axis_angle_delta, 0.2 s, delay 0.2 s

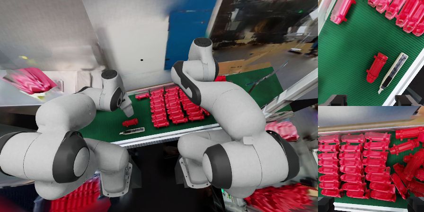R 329 -221 309, 0 2 -100, 3 -100 -2, 78. L 288 159 192, -7 -1 -100, -83 -55 6, 50. Camera -195 -17 1101, 46 -3 -89, -9 -100 -2

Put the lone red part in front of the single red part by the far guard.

right gripper: 7.8
left position: -1.7 -1.9 -8.4; rotation: 0.00 0.14 -0.99 28.0; gripper: 5.0
